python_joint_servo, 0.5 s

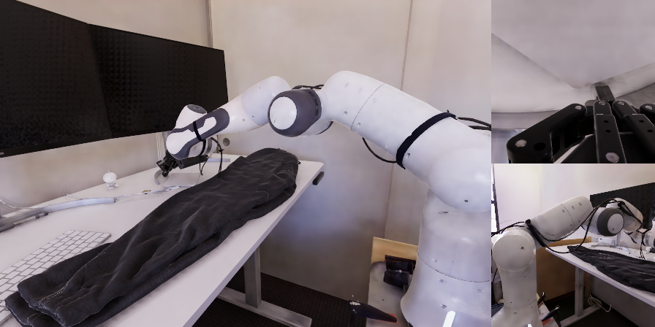R joints -14 60 6 -56 -1 155 -5, 920 -156 15, 63 -5 -78, 8 100 1, 2. Camera 148 534 297, 47 -85 -25, -88 -47 -4
arm.servo_j([-0.238, 1.043, 0.109, -0.969, -0.024, 2.709, -0.094])
arm.gripper.move(0.002)

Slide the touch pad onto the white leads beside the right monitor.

arm.servo_j([-0.301, 0.921, 0.121, -1.127, -0.017, 2.647, -0.138])
arm.gripper.move(0.017)
